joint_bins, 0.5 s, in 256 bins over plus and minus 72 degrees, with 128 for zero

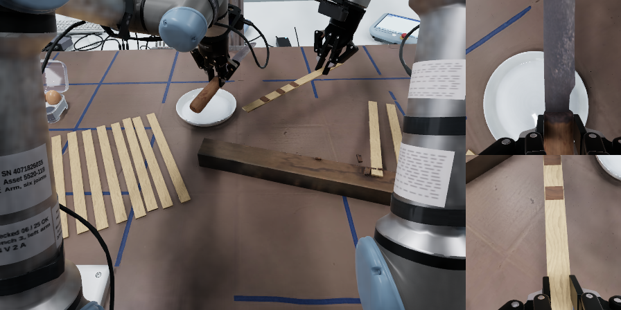R joints 83 -56 74 -91 -73 -138, 652 -239 126, -27 33 -91, 78 62 0, 23. L joints -109 -114 -98 -44 96 13, 600 56 128, 26 1 -96, -50 -85 -15, 30. Camera -149 -14 601, 70 3 -71, 2 -100 -3

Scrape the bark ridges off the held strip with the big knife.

128 128 128 128 128 128 0 126 125 123 161 118 182 0
